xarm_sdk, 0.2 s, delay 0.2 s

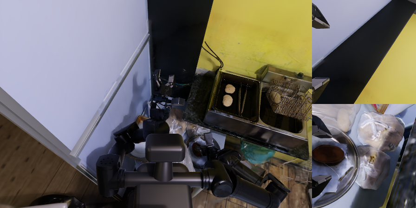R 312 -291 147, 60 10 -80, 16 -99 0, 78. L 471 -14 729, 86 -14 49, 28 -68 -67, 96. Camera -170 27 1415, 55 0 -84, 1 -100 0
right.set_servo_cartesian([312.0, -290.5, 147.0, 179.9, -37.3, 9.6])
right.set_gripper_position(621)
left.set_servo_cartesian([471.5, -13.6, 729.0, -53.9, -33.3, -121.1])
left.set_gripper_position(763)

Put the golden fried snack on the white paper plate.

right.set_servo_cartesian([312.0, -284.5, 112.2, 180.1, -35.5, 9.2])
left.set_servo_cartesian([471.5, -13.5, 728.9, -53.8, -33.3, -121.0])
left.set_gripper_position(762)
